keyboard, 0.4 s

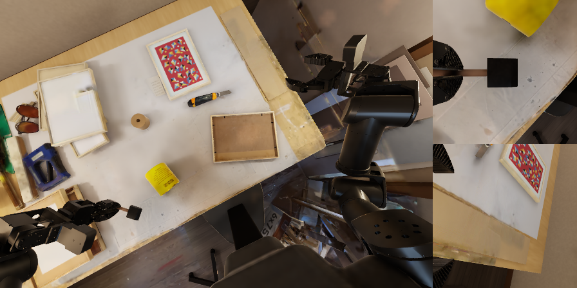R 291 555 349, -61 57 55, 66 -1 75, 105. L -373 591 -170, 25 97 -8, -29 -1 -96, 7. Camera 701, 0 99 11, 100 0 0

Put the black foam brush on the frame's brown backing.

L> d49 r26 w29 i1 q1 x7
